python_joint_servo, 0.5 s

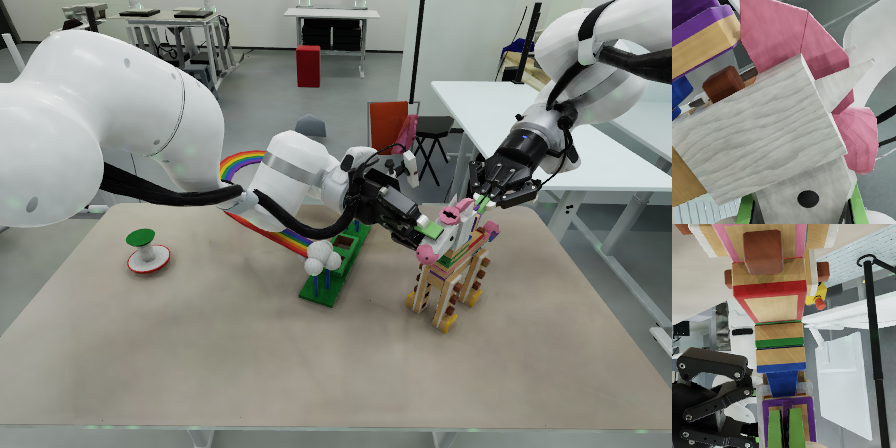R joints 5 12 -10 -105 42 69 41, 431 -256 228, -60 63 -50, -72 -69 -1, 6. L joints -25 35 -12 -92 -77 85 63, 352 -163 225, -72 -69 0, -28 29 91, 42. Camera -69 1 584, 79 -2 -61, -1 -100 2
right.servo_j([0.084, 0.208, -0.170, -1.830, 0.734, 1.197, 0.720])
right.gripper.move(0.006)
left.servo_j([-0.438, 0.605, -0.214, -1.609, -1.345, 1.488, 1.101])
left.gripper.move(0.042)

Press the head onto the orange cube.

right.servo_j([0.094, 0.192, -0.164, -1.856, 0.739, 1.217, 0.727])
right.gripper.move(0.000)
left.gripper.move(0.002)
